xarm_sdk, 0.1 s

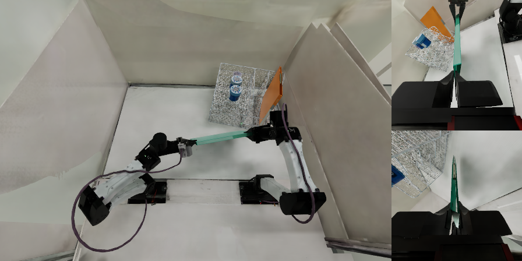R 239 -227 211, 48 25 -84, -84 -16 -52, 15. L 184 50 227, 27 -95 -14, -84 -16 -52, 2. Camera -164 51 966, 49 -1 -87, 0 -100 1
right.set_servo_cartesian([239.4, -227.1, 211.4, -148.1, 7.5, -74.5])
right.set_gripper_position(145)
left.set_servo_cartesian([184.3, 49.5, 227.2, -105.4, -57.6, -151.0])
left.set_gripper_position(21)

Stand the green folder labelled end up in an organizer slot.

right.set_servo_cartesian([233.9, -232.6, 233.5, -148.6, 5.2, -73.9])
right.set_gripper_position(0)
left.set_servo_cartesian([171.8, 58.1, 241.1, -108.7, -57.6, -150.9])
left.set_gripper_position(170)
